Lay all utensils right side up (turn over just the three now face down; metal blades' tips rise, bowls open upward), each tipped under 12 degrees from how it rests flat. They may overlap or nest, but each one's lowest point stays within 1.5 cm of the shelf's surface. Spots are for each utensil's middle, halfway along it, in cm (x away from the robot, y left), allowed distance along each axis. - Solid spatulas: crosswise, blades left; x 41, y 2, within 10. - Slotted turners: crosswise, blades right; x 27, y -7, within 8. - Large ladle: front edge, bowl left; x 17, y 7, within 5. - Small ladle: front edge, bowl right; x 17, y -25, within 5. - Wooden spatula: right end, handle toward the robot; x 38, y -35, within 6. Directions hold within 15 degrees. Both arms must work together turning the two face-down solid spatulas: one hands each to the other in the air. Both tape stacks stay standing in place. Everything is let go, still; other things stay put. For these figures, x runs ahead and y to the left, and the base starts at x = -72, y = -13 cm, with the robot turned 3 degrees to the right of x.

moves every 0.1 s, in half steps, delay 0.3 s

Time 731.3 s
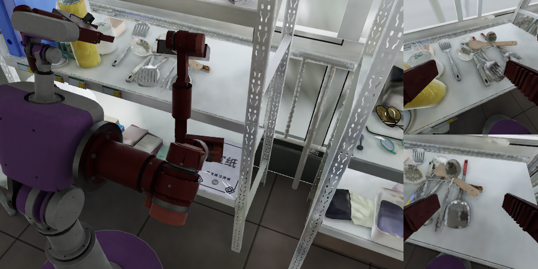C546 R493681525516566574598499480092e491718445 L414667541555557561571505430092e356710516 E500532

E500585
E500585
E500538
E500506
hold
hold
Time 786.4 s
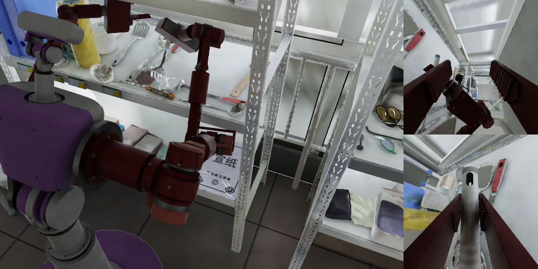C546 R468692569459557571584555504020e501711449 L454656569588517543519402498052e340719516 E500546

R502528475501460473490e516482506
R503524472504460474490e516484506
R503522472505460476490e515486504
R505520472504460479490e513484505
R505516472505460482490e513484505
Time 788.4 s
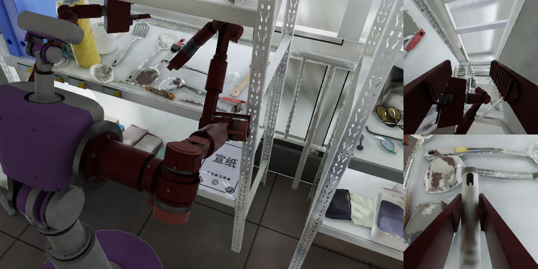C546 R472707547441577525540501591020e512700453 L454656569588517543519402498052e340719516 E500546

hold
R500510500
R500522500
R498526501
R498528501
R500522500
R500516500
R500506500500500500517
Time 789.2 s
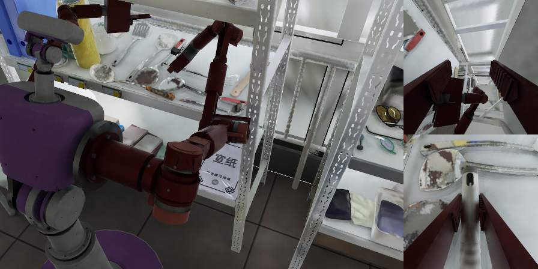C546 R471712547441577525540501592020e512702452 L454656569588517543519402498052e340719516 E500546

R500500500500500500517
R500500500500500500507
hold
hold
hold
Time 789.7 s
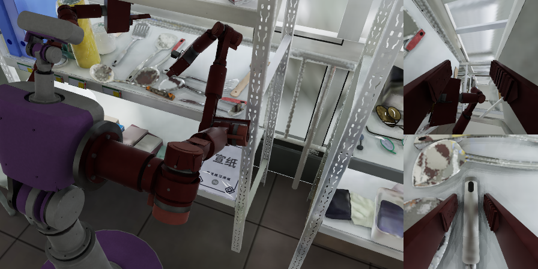C546 R471714547441577525540501592036e512703451 L454656569588517543519402498052e340719516 E500546

R500474500
R500448500
R526444504500500500508
R553450505500500500508
R560450506
R560450507
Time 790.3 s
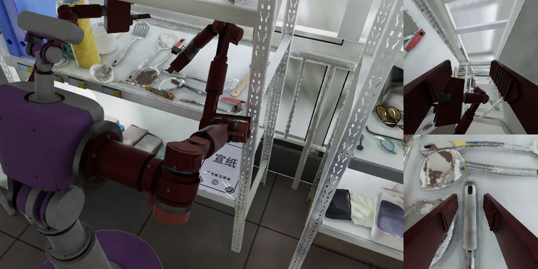C546 R473707547441577525540501592041e514699453 L454656569588517543519402498052e340719516 E500546

R532470503
R509492500
hold
hold
hold
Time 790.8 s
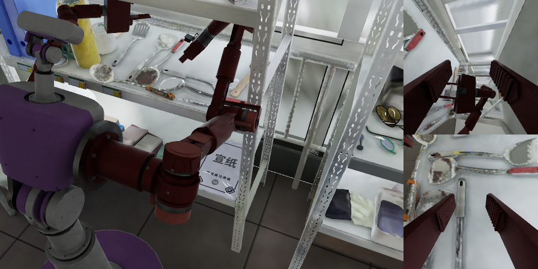C546 R485697549441577526541501591043e519690455 L454656569588517543519402498052e340719516 E500546

hold
L512518497505500511500e505494502
L539568485518502536500e519484505
L560622473532504567500e536472506
L556656469543506588500e551462506
L532658473550508600500e556456504
L502638484551506602500e558454503
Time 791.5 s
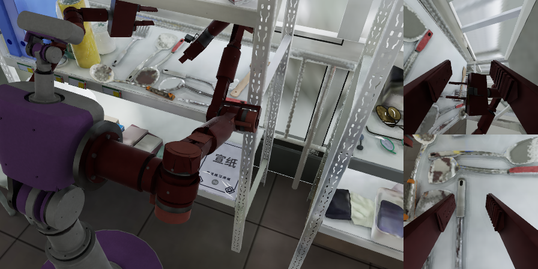C546 R485698549441577525541501591043e519690455 L462672566582535545546412486052e344716516 E500546

L478600494547504593500e552458499
L470558500538502573500e540466498
L477526502524500544500e523478498
L491506500509500516500e509492500
hold
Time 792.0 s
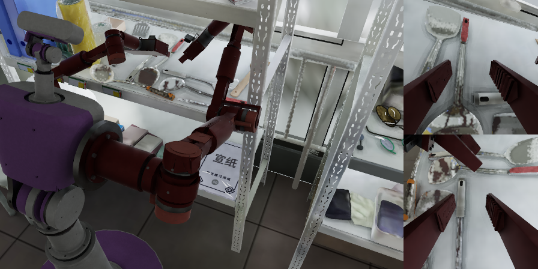C546 R485698549441577525541501591043e518690455 L461705562537565566590491458052e356707517 E500546

hold
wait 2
L501514502e495508498
L501544506e486524493
L499552507e483526492
L499528503e492514497
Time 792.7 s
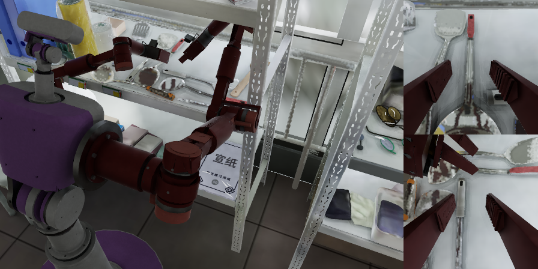C546 R485698549441577525541501591043e518690455 L461707562533564569590500457052e358706516 E500546

L500506500
hold
hold
hold
L500500500500500500481
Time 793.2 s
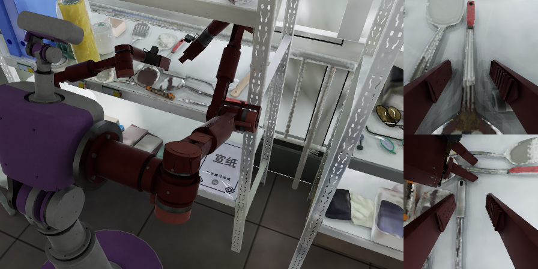C546 R485698549441577525541501591043e518690455 L460714563532565568590500457052e357709515 E500546

L500502500500500500481
L500504500500500500494
L500504500
L500504500
L498504501e491492510
L498504501e490490511
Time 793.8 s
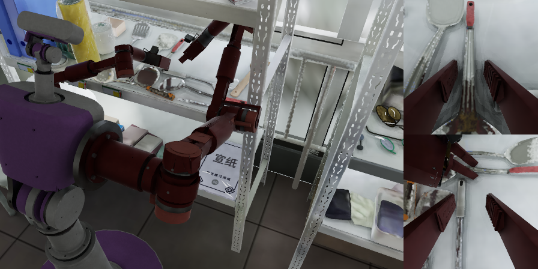C546 R485698549441577525541501591043e518690455 L461713563533565569590500457035e356708516 E500546

L500500500
L500500500
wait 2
L500500500500500500465
L500500500500500500465
L500498500500500500487
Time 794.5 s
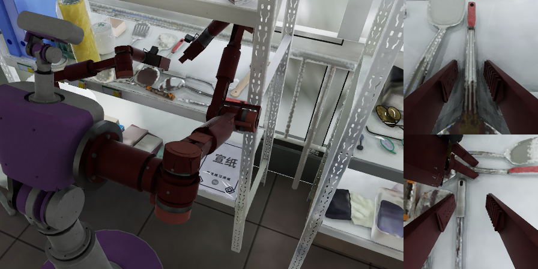C546 R485698549441577525541501591043e518690455 L460714563532564569591500458024e355707517 E500546

L500498500500500500487
L500500500500500500487
L500484500
L500466500
L500462500
L501458502
L500456500
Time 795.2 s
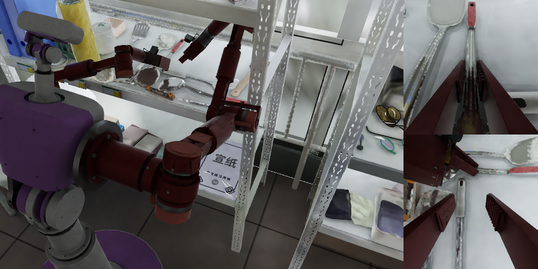C546 R485698549441577525541501591043e518690455 L460713563532566568591500458014e356706517 E500546

L500456500
L500474500e501474513
L500492500e495484509
hold
hold
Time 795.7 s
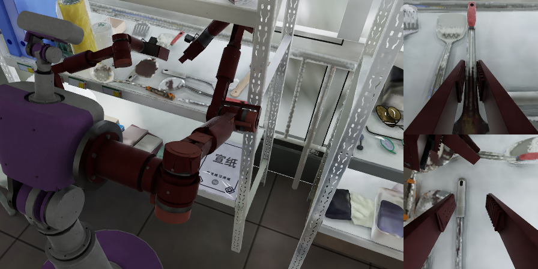C546 R485698549441577525541501591043e518690455 L460702563532565569591500458014e358701519 E500546

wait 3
L506498493495500493490e499504498
L520500471481502478490e495518493
L533496446464504459490e492536486
L538482427449504444490e488552477
L534460418435502432490e486564469
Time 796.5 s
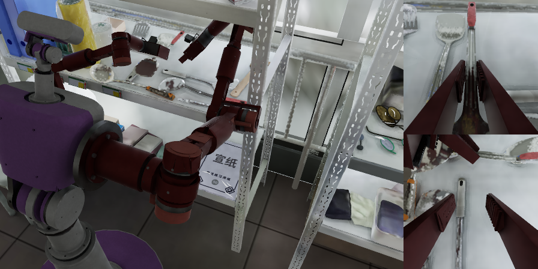C546 R485698549441577525541501591043e519690455 L462702561537567564590490457014e357703519 E500546

L520432421425498424490e483570462
L499404437422496421490e481574456
L472388460422494421490e480574450
L447384484426492426490e479570448
L427394504433492433490e482562449
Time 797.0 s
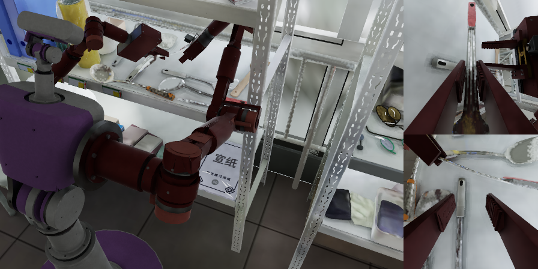C546 R485698549441577526541501591043e519690455 L468686541581554524558419490014e353717511 E500546

L420410518445494444490e484550453
L429436518459494457490e488536464
L455464511476496476490e492522477
L483486505492500492490e498504495
L496496502
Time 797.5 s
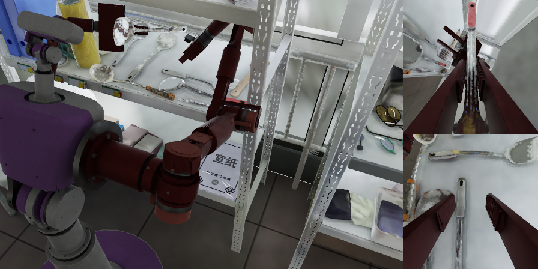C546 R485698549441577525541501591043e518690455 L449660543599508512501411546014e349732500 E500546

hold
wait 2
R498496501503498501500e498500501
R492490501506492504500e496502502
R485484500511486506500e495500502
R478476501518480507500e490502502
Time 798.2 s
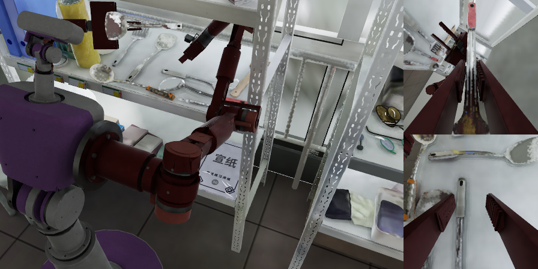C546 R485698549441577525540500592043e518690455 L448660543599507511500413549014e348735497 E500546

R475470502525476511500e488502503
R472462501528472514500e486500504
R472458501532470514500e484498507
R472452501538468516500e481500506
R471450499540468517500e481500506
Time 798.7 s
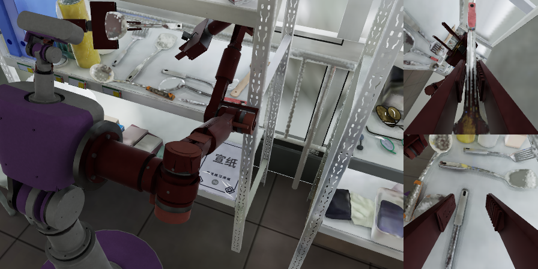C546 R478690549428564526518481597043e515691456 L448660543599507511500413549014e348735497 E500546

R476448500543472518500e483502505
R479446498546474519500e483502505
R484448498546476519500e483500505
R487450499545480517500e483498505
R490452498542484516500e485500505
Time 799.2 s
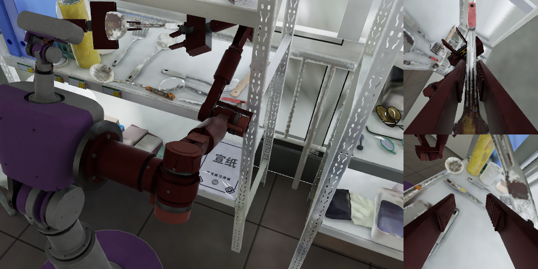C546 R472677549413543525498447585043e511691457 L448660543599507511500413549014e348735497 E500546

R494456496540486515500e486500504
R498462496534490513500e488500503
R499470498526494510500e490500502
R500478500521496508500e492500501
R500486500511498506500e495500502
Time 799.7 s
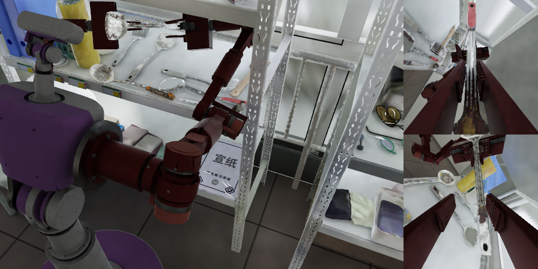C546 R470665548404518523497417555043e507691458 L448660543599507511500413549014e348735497 E500546

R502494499e498500501
hold
hold
hold
hold
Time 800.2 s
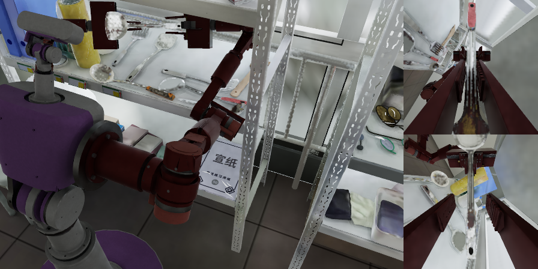C546 R470662548404513523500413549043e504692459 L448660543599507511500413549014e348735497 E500546

R466506508e481504502
R407514523e449512503
R396512522e443512503
R447504508e470504502
R487500501
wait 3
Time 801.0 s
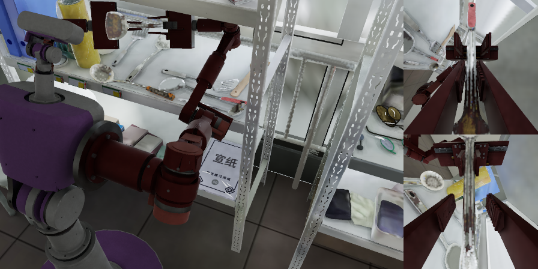C546 R454664551403512522500413549043e496694459 L448660543599507511500413549014e348735497 E500546

R500500500499500498460
R500498500500500500460
R500498500502500499479
R500500500500500500484
R500498500500500500484
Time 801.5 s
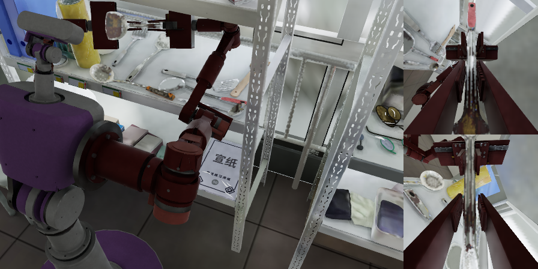C546 R454665551403513522500413549017e496694459 L448660543599506511500413548014e348735497 E500546

R500498500502500499484
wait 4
L502500499500500500539
L500500500500500500539
L500498500500500500523
hold
hold
hold
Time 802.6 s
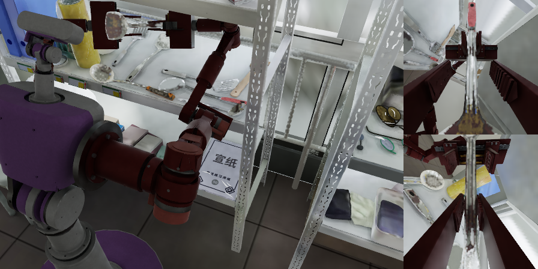C546 R454665552403513522500413548017e496694459 L448660543599506511500412548052e346735499 E500546

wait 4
L482504499506502504500e489500505
L438512492523506512500e464500518
L388520484539510520500e436498533
L358526475552514528500e417494541
L350532468555516530500e413490541
L370528468549514526500e424490531
L418518477531510517500e452492519
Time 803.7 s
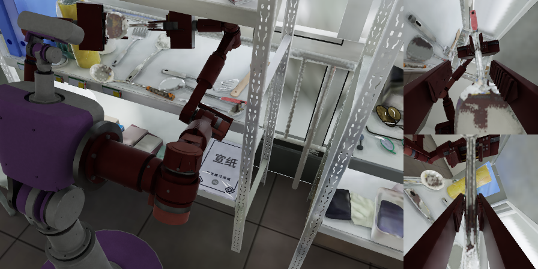C546 R454665551403513523500413548017e497694459 L428664538598518506516404522052e338734502 E500546

L468506492511504506500e481496506
L495502498
hold
hold
hold
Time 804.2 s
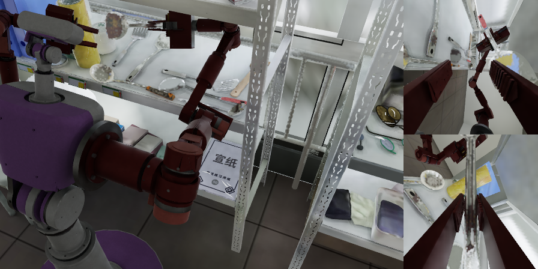C546 R454665552403513522500413548017e497694459 L408668534595529505530405496052e325733508 E500546

R501504502495500498490e500496500
R505520507485504491490e503494501
R509540511474508485490e505492502
R518556516461514480490e508486503
R530568518452520475490e509480505
R542576516449524472490e511476506
R556580513443530470490e513472505
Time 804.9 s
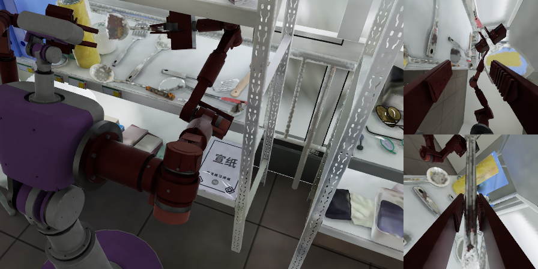C546 R456673554407528525495424565017e498691459 L408668534595529505529405496052e325733508 E500546

R569578507442536469490e513472505
R578574503444540468490e513472505
R584566498447542469490e513470505
R584552492455542472490e511474504
R578540489463540475490e508480503
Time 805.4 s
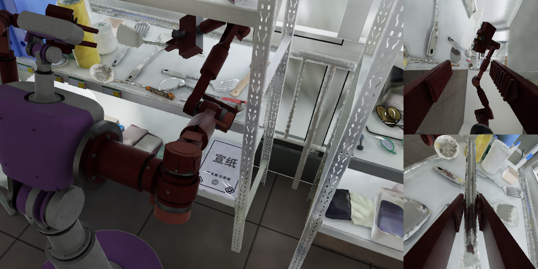C546 R472695557429566525506470595017e501686461 L408668534595529505529405496052e325733508 E500546

R569532487469534479490e508480503
R552520490478526484490e507484501
R532508493489516490490e504492500
R512500497497506497490e500498500
hold
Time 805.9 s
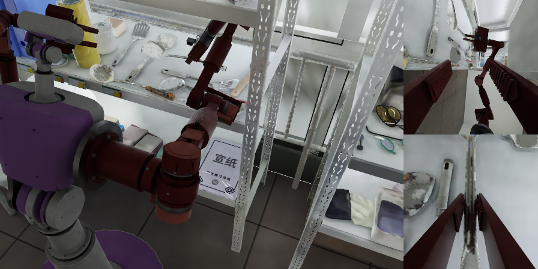C546 R492706554453586519536499593017e503680462 L408668534595529505529405496052e325733508 E500546

hold
hold
hold
R500508500
R498514501
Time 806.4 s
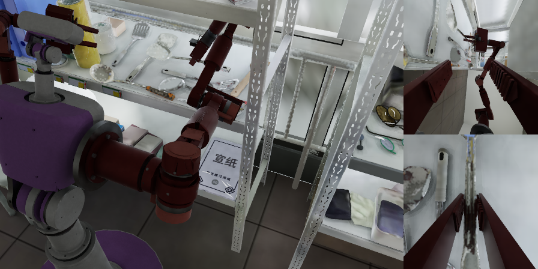C546 R493707554455588518539501592017e503680462 L408668534595529505529405496052e325733508 E500546

R498518501
R498518501
R498518501
R498518501
R500516500e513512494
R500512500e515510494
R503506501502498499514
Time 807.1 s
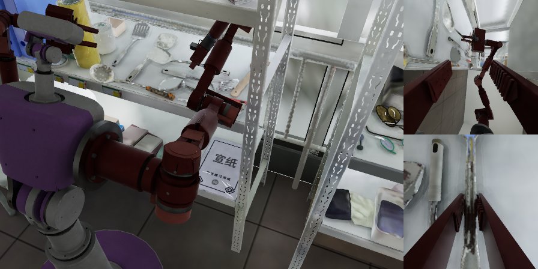C546 R493713554455587518539501592017e504683461 L408668534595529505529405496052e325733508 E500546

R503502501502498499513
hold
hold
hold
hold
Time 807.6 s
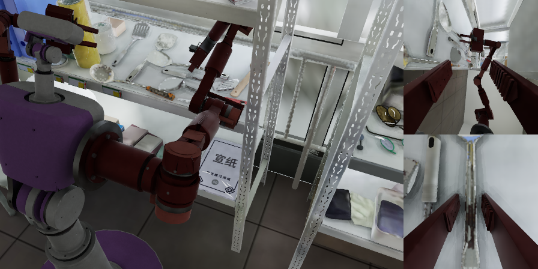C546 R493714554455587518538500592030e505683461 L408668534595529505529405496052e325733508 E500546

R500474500
R500448500
R475444498500500500514
R451448498500502500514
R467472499
R491492500
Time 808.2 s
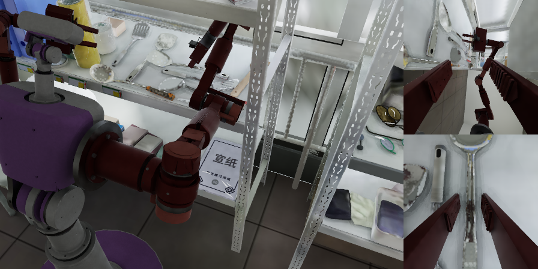C546 R492706554455587519538500592040e504681461 L409668534595529505529405496052e325733508 E500546

hold
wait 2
L500496500504500500500e505498502
L504488500517502499500e522496499
L510480498530506498500e542496497
L514472498540506496500e559494494
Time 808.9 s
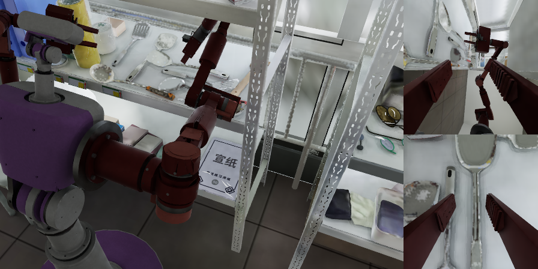C546 R486702554455587519538499592043e502679462 L409668534595529505530405495052e328733508 E500546

L514470498544506496500e565494489
L514470496544506496500e565492489
L513472494540506496500e561490489
L511480495531504497500e548490490
L507486497520502500500e531492495
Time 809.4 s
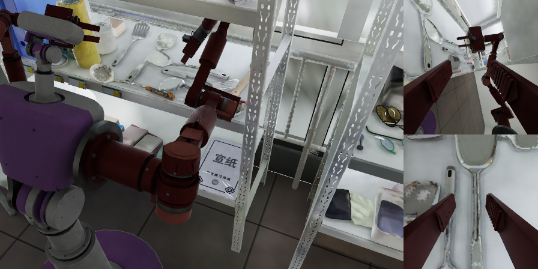C546 R486702554455587519538500592043e501679462 L412662533597524509526413459052e339732506 E500546

L502494499507502501500e513494501
hold
hold
hold
hold
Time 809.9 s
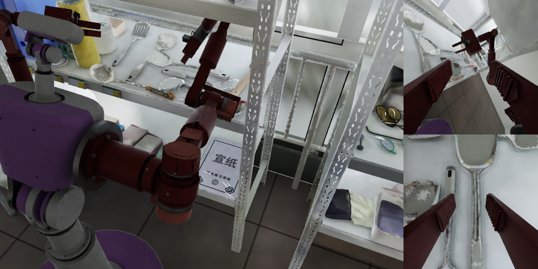C546 R486702554455587519538500592043e501679462 L413659533597522510524420445052e347730504 E500546

Re500496500
R498500501499502498500e498498501
R496504502496508495500e497498499
R496506502495512493500e496500500
R497508503494516492500e493504499
R493510505493520490500e493504499
R492510506493522490500e491506500
R492510506494524487500e488506499
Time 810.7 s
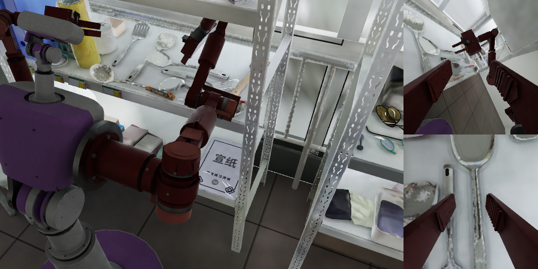C546 R487704554461590519547502588043e501680462 L413659533597522510524420445052e347730504 E500546

R492510506495528485500e488508499
R488510507496530486500e488508499
R486510508498532486500e488508499
R484508509500534485500e486510498
R484508507502534486500e486510498
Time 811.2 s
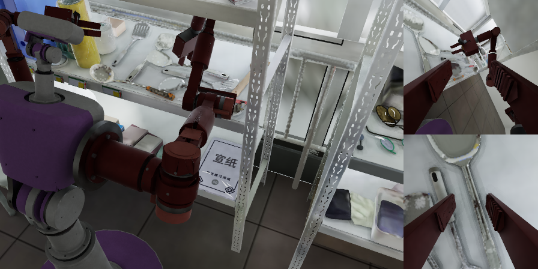C546 R485707556477595522568500573043e498682461 L413659533597522510524420445052e347730504 E500546

R482506508505536487500e488512497
R478504510507536486500e486510498
R474502509510536487500e486510498
R471500508514536487500e487512495
R469498509517534490500e487512495
